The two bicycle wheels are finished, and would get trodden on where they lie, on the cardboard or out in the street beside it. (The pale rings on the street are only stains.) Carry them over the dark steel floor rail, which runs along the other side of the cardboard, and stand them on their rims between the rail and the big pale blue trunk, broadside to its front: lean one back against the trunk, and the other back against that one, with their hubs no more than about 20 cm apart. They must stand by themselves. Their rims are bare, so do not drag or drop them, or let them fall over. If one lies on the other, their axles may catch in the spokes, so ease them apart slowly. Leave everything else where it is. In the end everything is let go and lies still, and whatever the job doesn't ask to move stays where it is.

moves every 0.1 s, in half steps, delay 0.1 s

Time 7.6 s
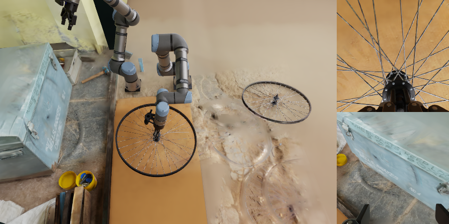C552 R316705586454578458433499574088 L454839465479598506531501595013

L500488494
L500494496
hold
hold
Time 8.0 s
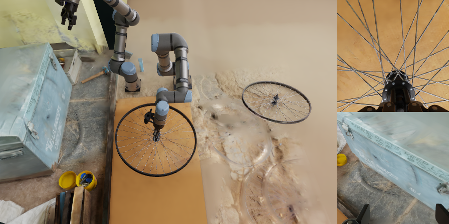C552 R316705586454578458433499574088 L454837464479598505531502595013

hold
hold
hold
L500504502
L500504502
L500504502
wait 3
L498492500
L496484502
L492460504
L488438503
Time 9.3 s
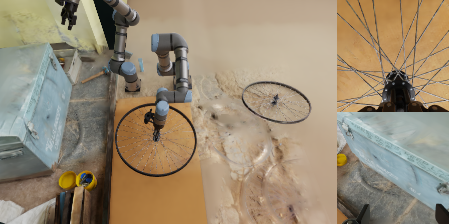C552 R316705586454578458433499574088 L454838464479598505531502595013

L478402507498504498490
L469376510496506498490
L453344519492512498490
L440318527488516495490
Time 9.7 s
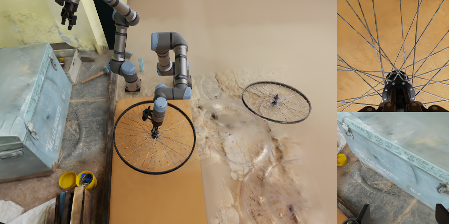C552 R316705586454578458433499574088 L452826465479598505533502594013

L420302537480526497490
L405292547472532496490
L387296558464540500490
L372302565458546502490
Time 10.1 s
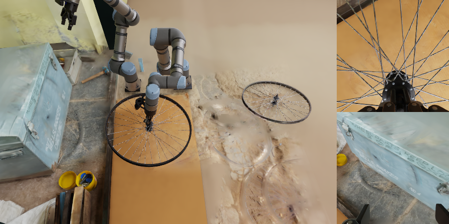C552 R316705586454578458433499574088 L442803470481598499543509590013

L362322572454550507490
L353338576451552511490
L349362577451552517490
L345382581451552521490
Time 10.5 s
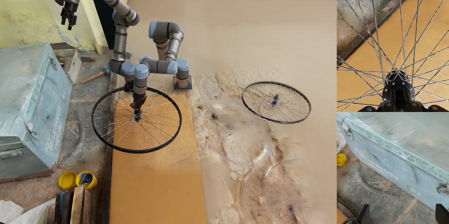C552 R316705586454578458433499574088 L425783478476596485560527576013

L343400581452552527490
L341414581454550531490
L341426581458550538490
L341434581460548542490
